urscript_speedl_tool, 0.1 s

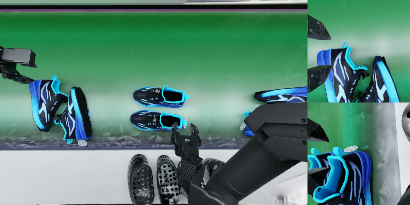R 119 693 -8, 11 86 49, -99 8 8, 52. L -488 657 203, -2 100 0, -4 0 -100, 53. Camera 850, 0 99 13, 100 0 0

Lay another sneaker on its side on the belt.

speedl(in_tool([0.015, 0.014, 0.003, 0.01, 0.01, -0.03]), a=5) # right
rq_move(128) # right
speedl(in_tool([-0.009, 0.003, 0.000, 0.00, 0.00, 0.00]), a=5) # left
rq_move(128) # left
